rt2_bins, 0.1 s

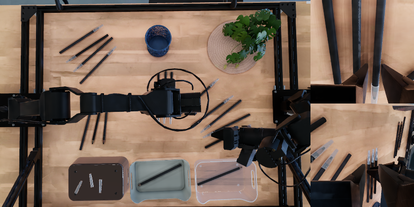R -88 -176 103, 2 80 -61, 2 61 80, 14. L 7 -37 14, -1 -14 -99, -5 -99 14, 14. Camera -19 12 859, 4 1 -100, -2 -100 -1

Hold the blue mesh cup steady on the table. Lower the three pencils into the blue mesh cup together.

0 132 139 126 114 129 128 184 133 133 138 125 121 122 211
